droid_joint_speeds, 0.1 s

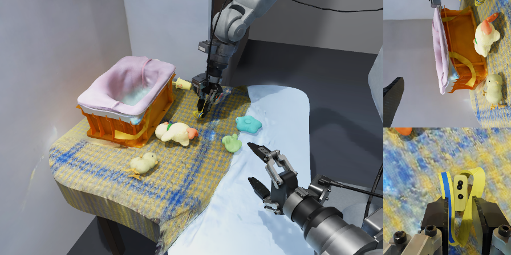R joints 18 43 -90 90 71 -30 -8, 475 -151 37, 18 28 -94, 85 -53 0, 21. L joints 66 -7 38 -112 46 4 -48, 289 169 190, 69 -70 -16, -16 7 -99, 88. Camera 291 561 601, 22 -73 -65, -96 -29 0

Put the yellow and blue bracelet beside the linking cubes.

[0.45, -0.07, -0.25, 0.25, 0.21, -0.08, 0.01, 1.00, 0.00, 0.00, 0.00, 0.00, 0.00, 0.00, 0.00, 0.12]
